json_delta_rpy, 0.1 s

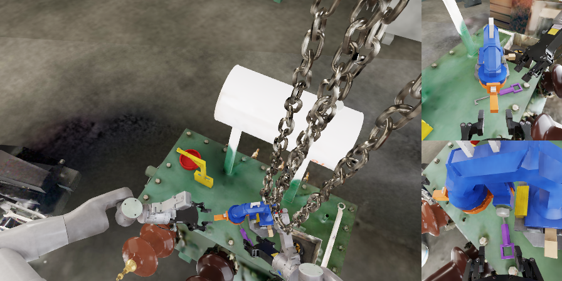R 413 -30 82, 32 65 -69, 63 -69 -35, 45. L 407 137 139, 46 -76 -47, -85 -52 1, 33. Camera 149 0 1107, 47 22 -86, 43 -90 0

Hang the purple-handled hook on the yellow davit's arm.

{"right": {"position": {"x": 0.8, "y": -1.0, "z": -3.8}, "rotation": {"roll": -1.4, "pitch": -3.2, "yaw": 0.5}, "grip": 0.65}, "left": {"grip": 0.49}}
